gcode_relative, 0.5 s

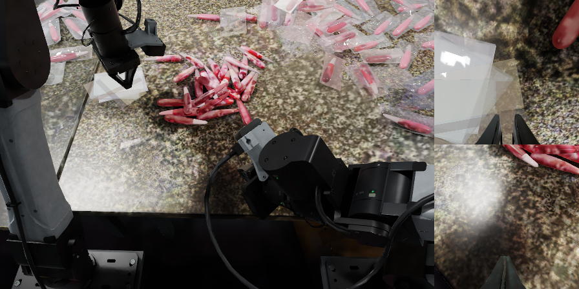R 160 -20 77, 55 53 -64, 69 -73 -1, 0. L 390 237 65, -2 -1 -100, -82 -57 2, 12. Camera -86 13 546, 54 3 -84, 3 -100 -2

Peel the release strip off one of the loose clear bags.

T2 G91 G1 X-22.8 Y-6.7 Z0.8 A0.4 B0.2 C9.0 S10.0
